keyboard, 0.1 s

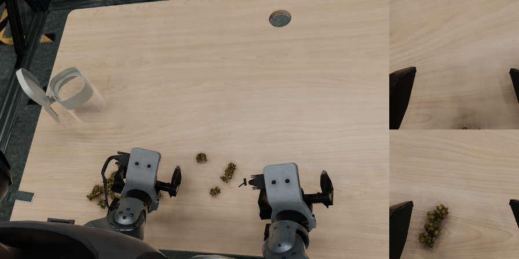R 23 674 219, 18 55 82, 98 -21 -7, 82. L -237 682 268, 6 58 81, 94 23 -24, 81. Camera 718, -21 88 43, 97 23 0

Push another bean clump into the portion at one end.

L> a9 f1 q4
